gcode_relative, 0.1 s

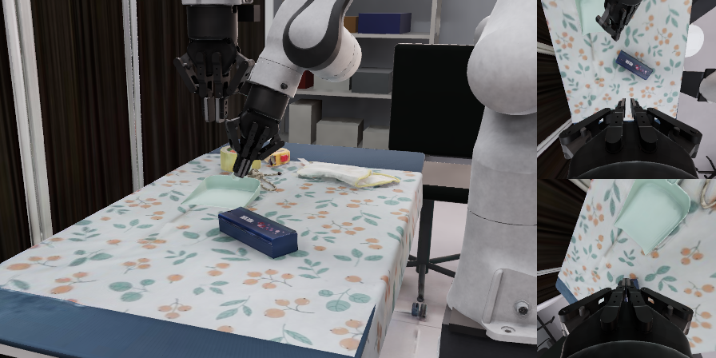R 476 66 107, 26 30 -92, -65 -64 -40, 1. L 441 239 248, -1 0 -100, -100 -1 1, 12. Camera 15 1061 406, 36 -89 -28, -93 -38 0

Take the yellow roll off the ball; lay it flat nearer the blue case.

T1 G91 G1 X5.4 Y-13.3 Z-0.3 A-0.6 B0.9 C-1.7 S0.4
